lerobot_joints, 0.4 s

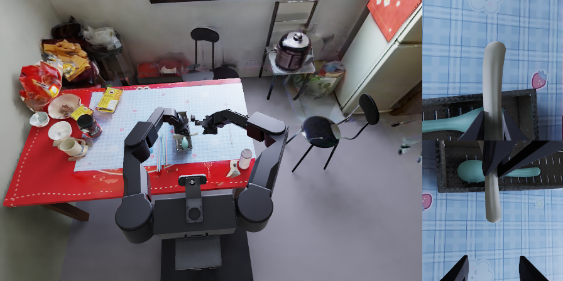R joints -81 27 99 -71 -57 37 30, 534 -54 148, 19 49 -85, 98 0 22, 39. L joints 72 -10 -86 28 76 -70 -54, 546 44 102, -18 -44 -88, -98 -2 21, 14. Camera -181 -47 1259, 50 -3 -87, -8 -100 -1
{"right_j1.pos": -81.0, "right_j2.pos": 26.8, "right_j3.pos": 99.3, "right_j4.pos": -71.4, "right_j5.pos": -57.4, "right_j6.pos": 36.9, "right_j7.pos": 30.1, "right_grip.pos": 39, "left_j1.pos": 72.2, "left_j2.pos": -9.8, "left_j3.pos": -86.2, "left_j4.pos": 28.5, "left_j5.pos": 75.9, "left_j6.pos": -69.8, "left_j7.pos": -54.1, "left_grip.pos": 14}

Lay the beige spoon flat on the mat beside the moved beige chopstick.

{"right_j1.pos": -79.0, "right_j2.pos": 24.9, "right_j3.pos": 99.5, "right_j4.pos": -70.5, "right_j5.pos": -56.8, "right_j6.pos": 35.4, "right_j7.pos": 29.6, "right_grip.pos": 39, "left_j1.pos": 72.3, "left_j2.pos": -7.8, "left_j3.pos": -86.9, "left_j4.pos": 27.9, "left_j5.pos": 75.7, "left_j6.pos": -69.6, "left_j7.pos": -54.3, "left_grip.pos": 9}
